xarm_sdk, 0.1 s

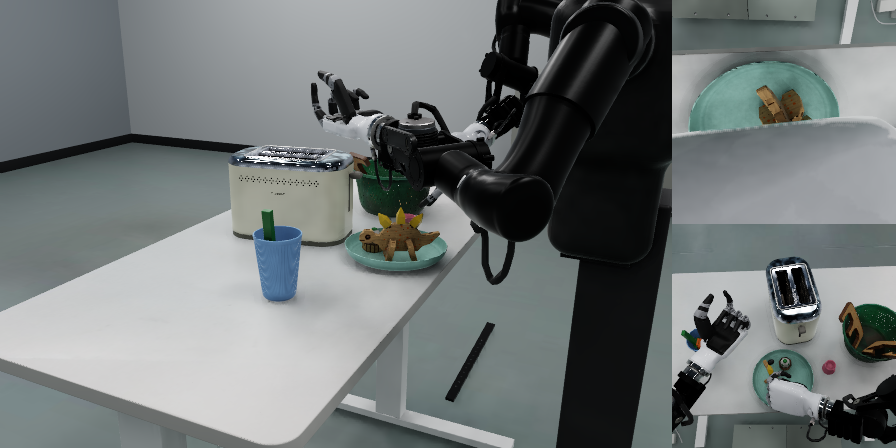R 300 18 71, 24 19 -95, -5 98 19, 33, tips -45 121 184, -47 174 203, -49 123 148, -68 130 137, -88 137 128. L 450 157 302, 71 11 69, 63 -53 -57, 32, tips 36 111 189, 39 179 200, 43 125 148, 65 130 141, 85 134 133. Camera -102 1095 403, 46 -83 -31, -88 -48 0
right.set_servo_cartesian([300.0, 17.9, 70.9, 168.8, 14.3, -179.9])
right.set_gripper_position(301)
right.move_thumb(-44.9, 120.6, 184.4)
right.move_index(-46.6, 174.1, 202.9)
right.move_middle(-49.1, 123.2, 148.2)
right.move_ring(-68.2, 129.7, 137.5)
right.move_little(-87.5, 136.7, 127.9)
left.set_servo_cartesian([450.1, 157.3, 302.1, -39.3, -26.3, -109.9])
left.set_gripper_position(285)
left.move_thumb(36.3, 110.6, 189.2)
left.move_index(38.8, 178.5, 200.4)
left.move_middle(43.4, 125.2, 147.9)
left.move_ring(64.7, 130.3, 140.7)
left.move_little(85.5, 134.3, 133.1)

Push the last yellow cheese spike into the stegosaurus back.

right.set_servo_cartesian([320.0, 9.7, 101.5, 166.2, 10.1, -188.4])
right.set_gripper_position(355)
right.move_thumb(-44.9, 121.3, 184.1)
right.move_index(-46.6, 174.0, 202.9)
left.set_servo_cartesian([450.0, 157.3, 302.3, -39.3, -26.3, -109.9])
left.set_gripper_position(338)
left.move_index(38.8, 178.2, 200.4)
